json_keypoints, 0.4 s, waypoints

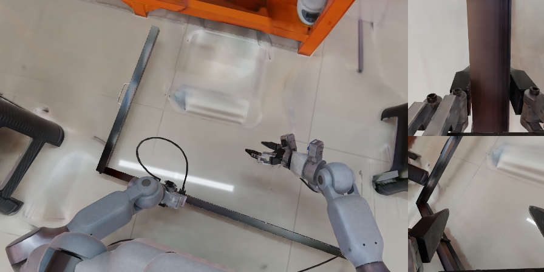R 465 -100 270, 18 77 -61, 63 -56 -54, 85. L 241 106 53, 14 -23 -96, -99 1 -15, 30. Camera 146 51 1551, 22 2 -97, 33 -94 6
{"right": {"points": [444.1, -193.3, 342.6, 432.2, -70.7, 298.0, 498.4, -129.9, 241.6]}, "left": {"points": [223.9, 133.3, 168.9, 216.1, 106.2, 49.6, 265.8, 105.8, 57.0]}}

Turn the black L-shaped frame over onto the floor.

{"right": {"points": [442.5, -193.1, 351.0, 420.1, -71.0, 309.2, 486.5, -125.1, 248.0]}, "left": {"points": [200.9, 144.8, 197.6, 229.8, 107.0, 87.0, 248.6, 106.3, 93.9]}}
